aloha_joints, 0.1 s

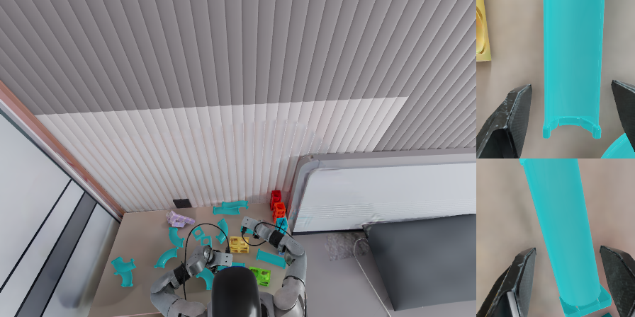R joints -66 -35 61 19 36 61 22, 359 -112 22, 31 12 -94, 82 -54 20, 49. L joints -45 54 -55 -22 -2 41 -65, 215 68 22, -9 -39 -92, -98 22 0, 59. Camera -47 -11 1051, 66 -4 -75, -10 -99 -3
[-0.778, 0.938, -0.962, -0.380, -0.035, 0.722, -1.137, 0.72, -1.147, -0.619, 1.069, 0.332, 0.625, 1.057, 0.389, 0.60]

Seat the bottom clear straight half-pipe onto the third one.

[-0.778, 0.938, -0.962, -0.380, -0.035, 0.722, -1.137, 0.73, -1.200, -0.626, 1.161, 0.498, 0.569, 0.813, 0.642, 0.60]
